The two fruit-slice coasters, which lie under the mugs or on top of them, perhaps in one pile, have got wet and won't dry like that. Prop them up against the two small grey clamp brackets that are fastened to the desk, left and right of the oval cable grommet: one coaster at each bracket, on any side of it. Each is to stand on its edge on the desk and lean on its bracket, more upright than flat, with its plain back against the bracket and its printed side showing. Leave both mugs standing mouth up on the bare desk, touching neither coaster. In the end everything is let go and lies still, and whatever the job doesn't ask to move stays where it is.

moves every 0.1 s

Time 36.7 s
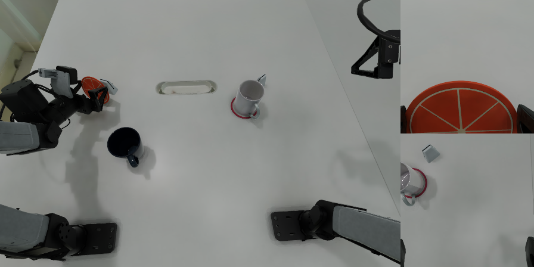C567 R585568311500589547600499501099 L416624346529535589596497471092

L507471512513503500500
L508474510511504500500
L508476509510503499500
L508477509509503499500
L508477509509503499500
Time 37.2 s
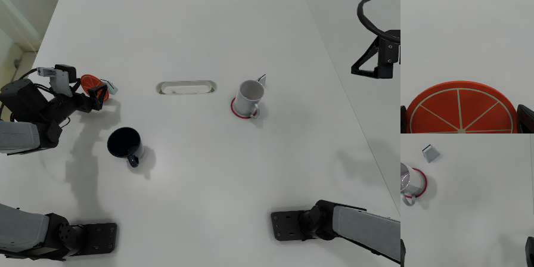C567 R585568311500589547600499501099 L416623347529533590596497471092

L508477509509504500500
L507477509509504500500
L507478509509504500500
L508478508509503500500
L507479507509503500500
L507479507509503500500
L507479507509503500500
L507479507509503500500
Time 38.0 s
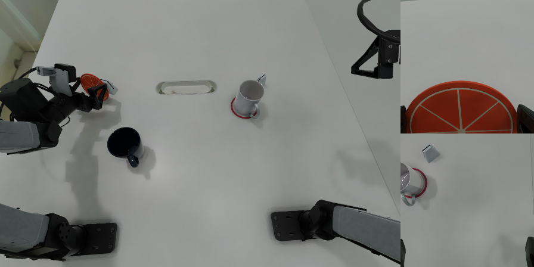C567 R585568311500589547600499501099 L416622348529533590595497470092

L507479507509503500500
L507481507508503500500
L505484506506502500500
L502488504505501500500
L501492502503501500500
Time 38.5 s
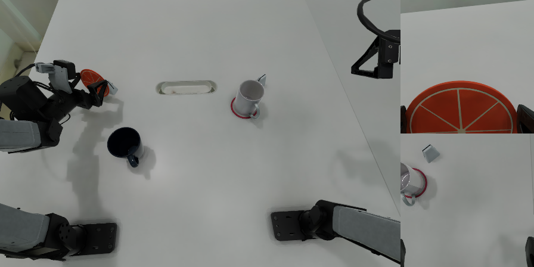C567 R585568311500589547600499501099 L418618349531528591595499468092

L501494502
L501495502
L500495502
L500495502
L500495502
L500495502
L501497504503500500500
L501499506504500499500
